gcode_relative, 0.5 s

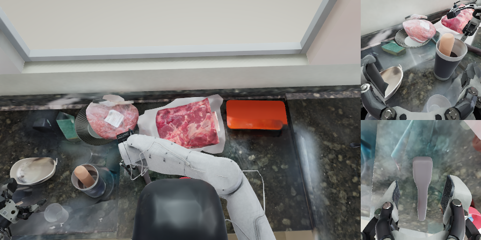R 434 133 66, 13 6 -99, 39 -92 -1, 67. L 305 478 240, 84 -53 -14, -54 -84 0, 120. Camera 41 -13 1262, 44 -2 -90, -4 -100 0

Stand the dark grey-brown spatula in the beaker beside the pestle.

T1 G91 G1 X5.8 Y0.0 Z-36.4 A-0.3 B-0.1 C-0.6 S65.8
T2 G91 G1 X0.0 Y0.0 Z0.0 A0.0 B0.0 C0.0 S120.2
